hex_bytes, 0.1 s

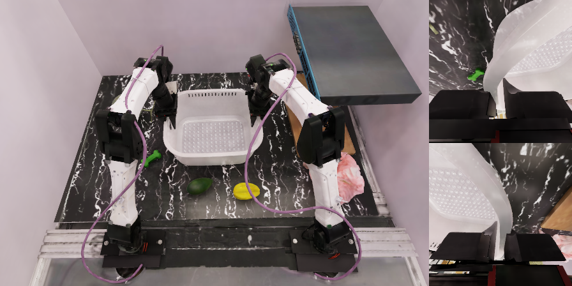R 132 746 525, -13 98 11, 99 13 7, 12. L -177 745 517, 14 99 -1, 99 -14 -2, 12. Camera 852, -2 86 50, 100 2 0

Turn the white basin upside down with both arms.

8048087FF7FB7F77FFFF27FF7F780180E802804FFF
